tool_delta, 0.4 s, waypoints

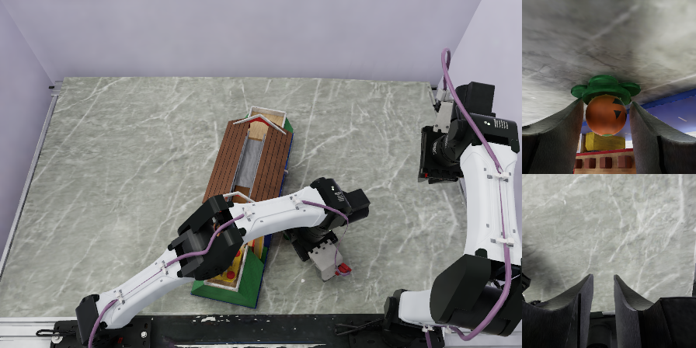R 365 756 467, 5 91 42, 99 0 -13, 19. L 108 957 438, -13 98 15, -83 -3 -55, 43. Camera 974, 3 85 52, 100 -3 0

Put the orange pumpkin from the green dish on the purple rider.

R500500500500500500501 L498500486501501501457
